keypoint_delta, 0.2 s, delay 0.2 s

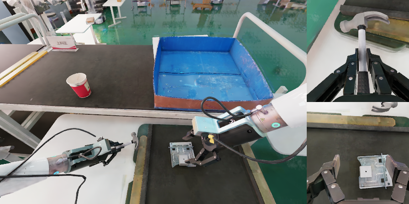R 101 467 205, -60 80 8, 5 -6 100, 78. L -176 603 287, 56 63 53, 38 37 -85, 13. Camera 696, -2 72 69, 100 3 0

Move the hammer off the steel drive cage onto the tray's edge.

R493530516534518497529521489 L461514484473499530480507505
